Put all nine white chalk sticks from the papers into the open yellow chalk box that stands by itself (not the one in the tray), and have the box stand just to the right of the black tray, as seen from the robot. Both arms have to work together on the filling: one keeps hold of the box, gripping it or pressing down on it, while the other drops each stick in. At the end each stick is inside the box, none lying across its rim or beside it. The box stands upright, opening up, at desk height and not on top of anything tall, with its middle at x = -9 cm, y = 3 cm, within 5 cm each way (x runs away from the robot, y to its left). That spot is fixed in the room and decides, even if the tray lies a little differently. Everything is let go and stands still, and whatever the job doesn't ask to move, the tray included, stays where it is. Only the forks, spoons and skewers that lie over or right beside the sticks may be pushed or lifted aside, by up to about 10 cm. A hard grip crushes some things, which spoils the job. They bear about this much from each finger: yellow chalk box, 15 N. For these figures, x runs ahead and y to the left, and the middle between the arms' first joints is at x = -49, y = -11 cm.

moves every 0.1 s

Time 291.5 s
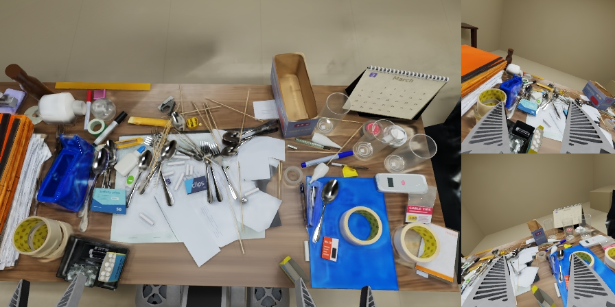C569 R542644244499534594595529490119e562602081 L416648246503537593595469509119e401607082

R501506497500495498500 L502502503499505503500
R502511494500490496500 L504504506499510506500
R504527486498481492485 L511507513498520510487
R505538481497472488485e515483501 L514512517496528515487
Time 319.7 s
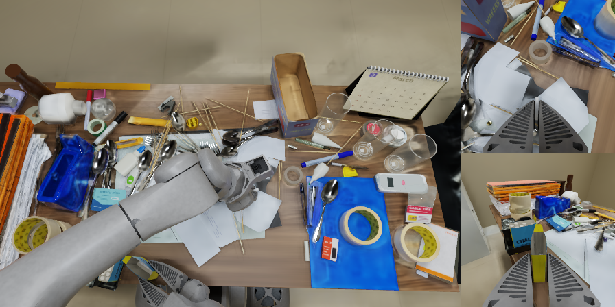C569 R447692248424547546552500586030e561646141 L511700297531594514542500409007e438577232

L495498503
L494489501
L492481499
L483470492500502500500
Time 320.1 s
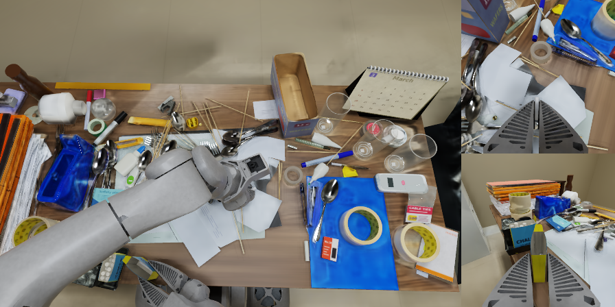C569 R447692248424547546552500586030e561646141 L509695296531594514541500409007e431574233

L474464485500506501500
L458468475501514502500
L448474464501521502500
L443475462501523502500
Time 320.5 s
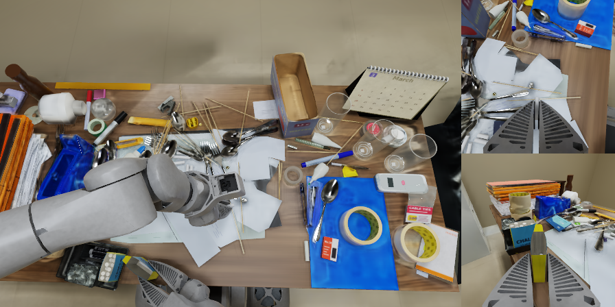C569 R447692248424547546552500586030e561646141 L492685282531595506517500402007e409564232

L445472463501523501500
L446472463501524501500
L447472463501524501500e448477473
L449473462501523501500e450482469
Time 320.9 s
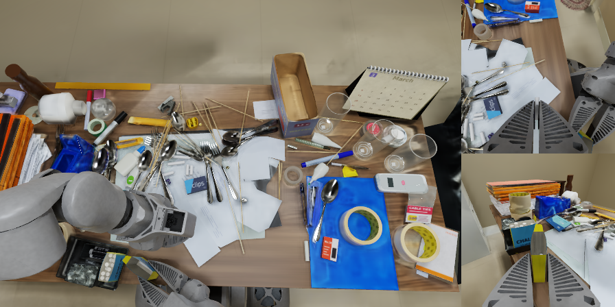C569 R447692248424547546552500586030e561646141 L469676266528596495481501402007e388553224

L447478459500523501500
L453485464500521501500
L459492469501519501500
L471504477501514500500
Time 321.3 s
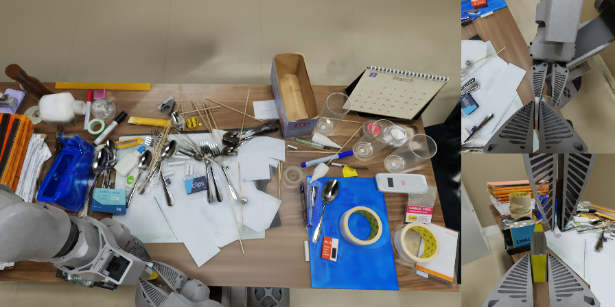C569 R447692248424547546552500586030e561646141 L450673251523597488453500412007e374550214

L482511485501508499500
L492514493500504500500
L499513497
L501508500
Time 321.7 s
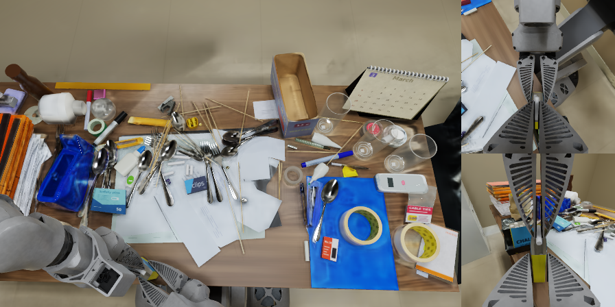C569 R447692248424547546552500586030e561646141 L446678248522597486448499415007e371552212

L501503501
L501500502
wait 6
L500500500500500500507
L500500500500500500507
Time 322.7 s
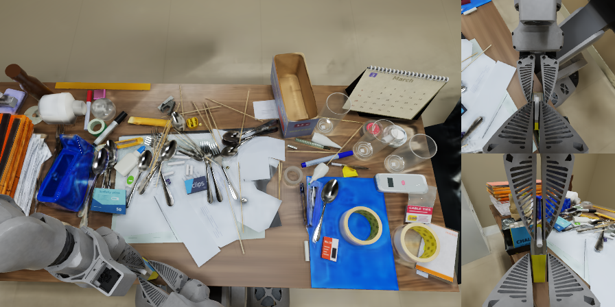C569 R447692248424547546552500586030e561646141 L446679248522597486448500415010e371552213

L500500500500500500505
hold
hold
hold
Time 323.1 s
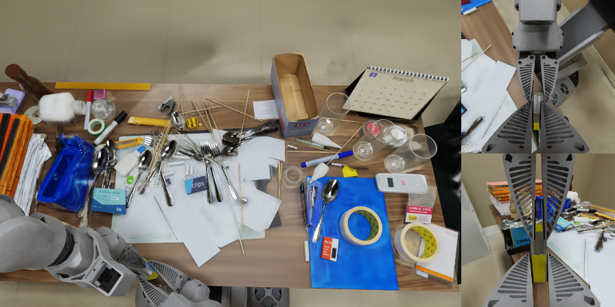C569 R447692248424547546552500586030e561646141 L446679248522597486448500415013e372552213

L501498509
L501496517
L503498533500489499500
L505501547499479499500
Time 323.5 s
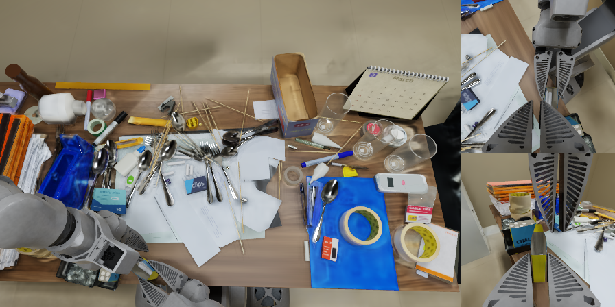C569 R447692248424547546552500586030e561646141 L448677260524596490457501410013e375553216

L504508559499466500500
L505513563499456499500
L502517562498455500500
L501519560498457500500
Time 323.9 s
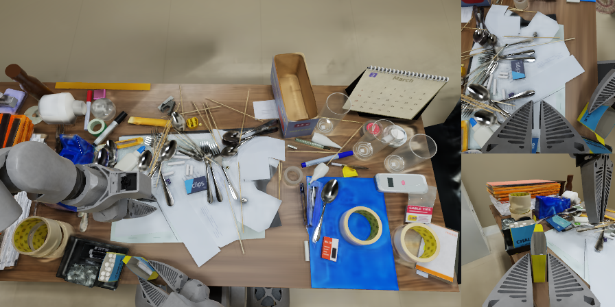C569 R447692248424547546552500586030e561646141 L451680288528596506516502401013e384558223

L503521556498476501500e536528524
L502523551498494501500e548527525
L508527536
L511526525
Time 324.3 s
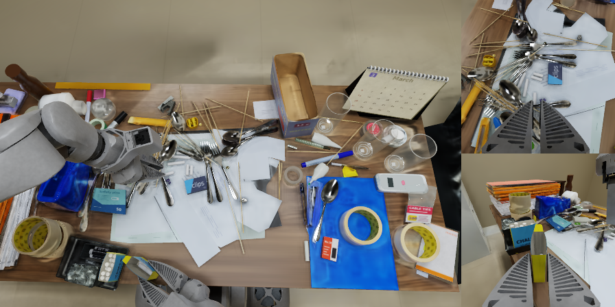C569 R447692248424547546552500586030e561646141 L453689310527596510530501405013e401567231

L510522510
L507517501
L503510497
L501505497
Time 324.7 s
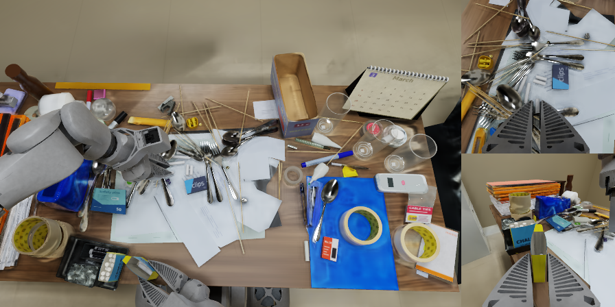C569 R447692248424547546552500586030e561646141 L454693310527596509529501404013e406571233

L500502498
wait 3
L500503499
L501504499
L502505499
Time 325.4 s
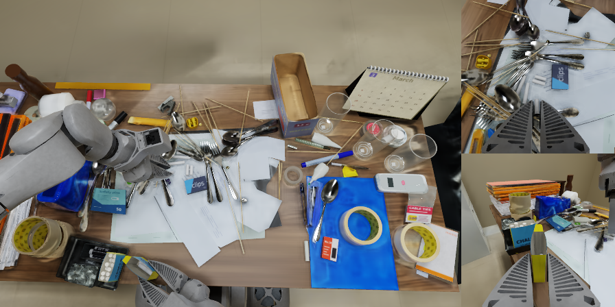C569 R447692248424547546552500586030e561646141 L455694310527596509529500404013e407572233

L502506500
L501506500
L501504500
L501504501
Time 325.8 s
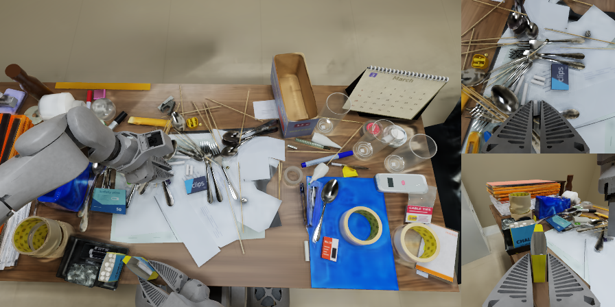C569 R447692248424547546552500586030e561646141 L455696309527596508529500404013e408573233

L501505502
L501505502
L502505501
L502504500
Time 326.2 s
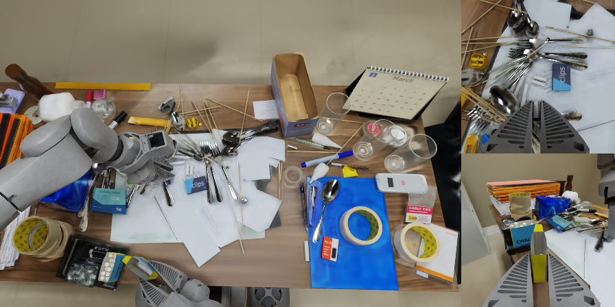C569 R447692248424547546552500586030e561646141 L456698310527596508529500404013e409574233

L501504500
L501504501
L501503502
L501502501
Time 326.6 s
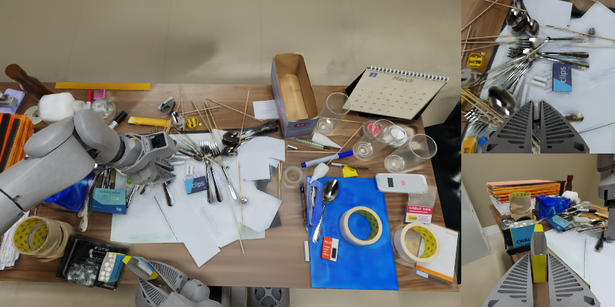C569 R447692248424547546552500586030e561646141 L456700310527596508529500404013e410575233

hold
hold
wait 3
L500500500500500500493
L500500500500500500493
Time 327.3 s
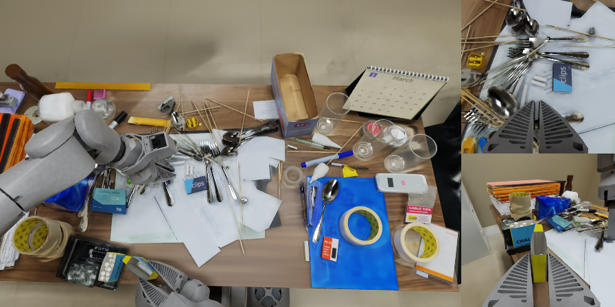C569 R447692248424547546552500586030e561646141 L456700310527596508529500404007e411575233

hold
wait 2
L504499502
L508498503
L510498502
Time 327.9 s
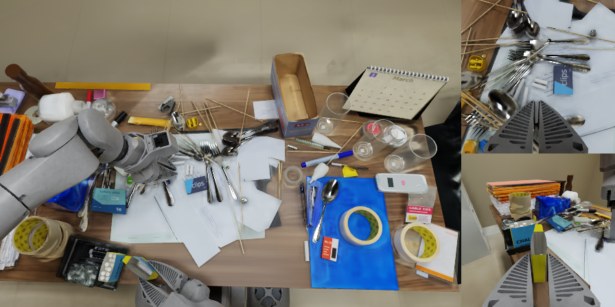C569 R447692248424547546552500586030e561646141 L458700311526596509529501404007e412575233

L509498502
L505491501
L503483500
L501468498
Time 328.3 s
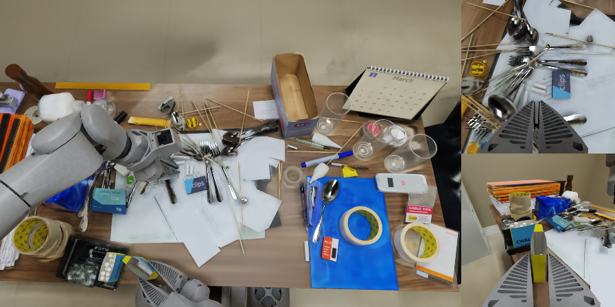C569 R447692248424547546552500586030e561646141 L460695311526596508529501404007e412573233

L500457496
L496460477500508500500
L493468457500517500500
L487475444500522500500
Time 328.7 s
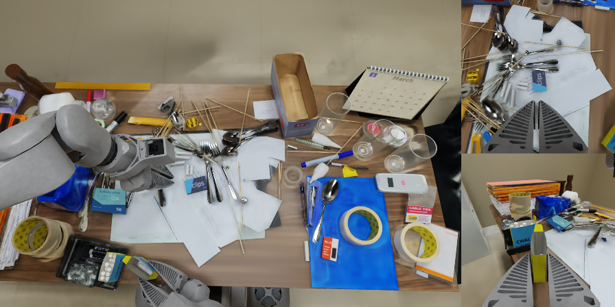C569 R447692248424547546552500586030e561646141 L458683297527596504512500401007e398563230

L487476441500523500500e449484476
L488477439500523500500e454487474
L488480437500523500500
L488482438500523500500
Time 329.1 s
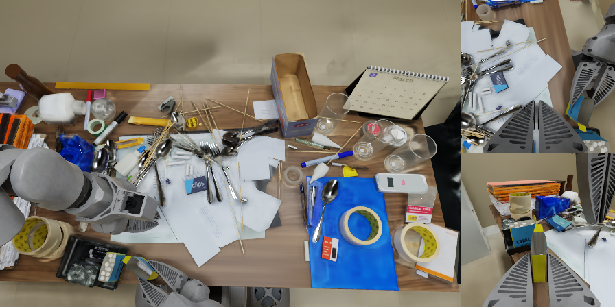C569 R447692248424547546552500586030e561646141 L453675272526597494478500402007e380557220

L489482440500523500500
L490490447500520500500
L492497454500518500500
L494508467500512500500
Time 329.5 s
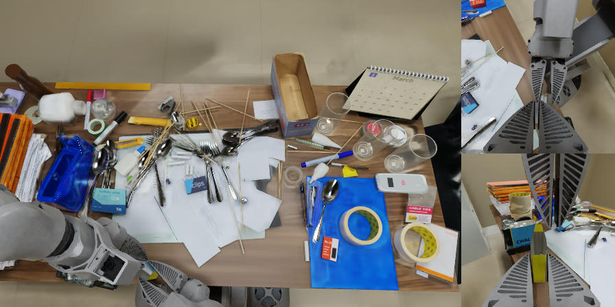C569 R447692248424547546552500586030e561646141 L449673251523597488452500412007e371554213

L497515480500507500500
L498516491
L500513496
L500507499
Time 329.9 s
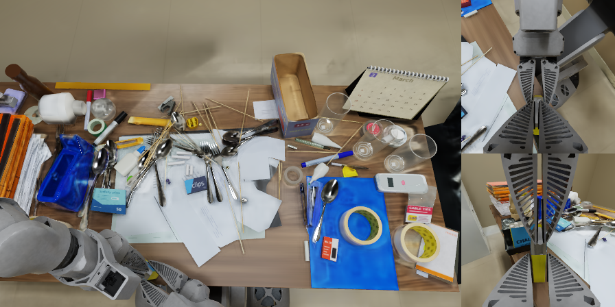C569 R447692248424547546552500586030e561646141 L448678247522597487448500414007e370556212

L499503500
hold
hold
L499501501500500500508
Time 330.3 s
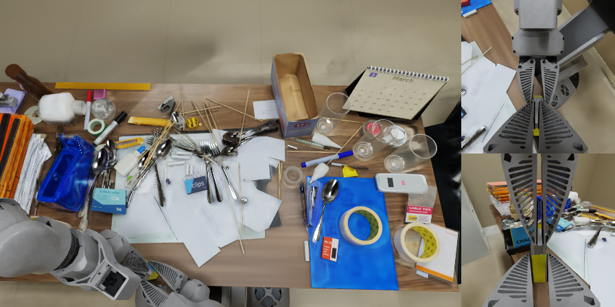C569 R447692248424547546552500586030e561646141 L448679247522597486448500415008e370556212

L499501501500500500508
L500500500500500500506
hold
hold
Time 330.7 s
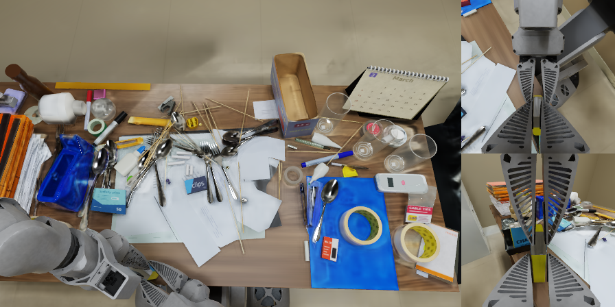C569 R447692248424547546552500586030e561646141 L448679247522597486448500415014e370557212

hold
L501498510
L502496519
L506497540501490498500
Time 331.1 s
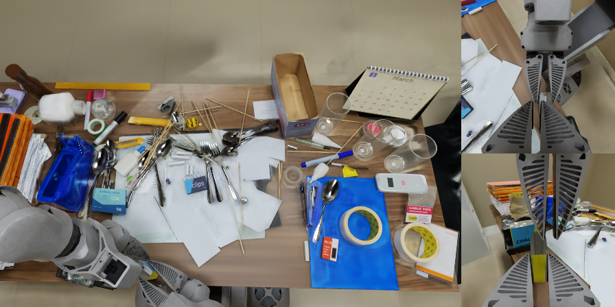C569 R447692248424547546552500586030e561646141 L449678254523597488450501413014e372557214

L509501556501481496500
L508507566502472496500
L508512568503467495500
L507514567503466495500
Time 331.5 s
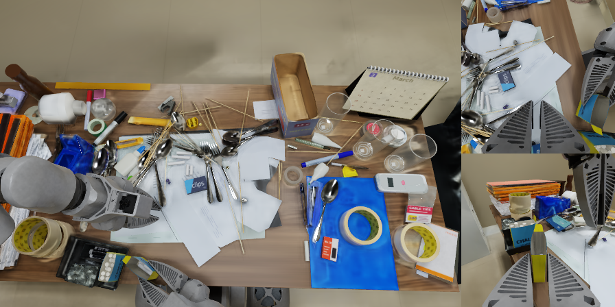C569 R447692248424547546552500586030e561646141 L453680283532595505490508401014e379561220

L506516566502466495500
L507517564500481497500
L508519560498495500500e553525529
L514519549e554526524
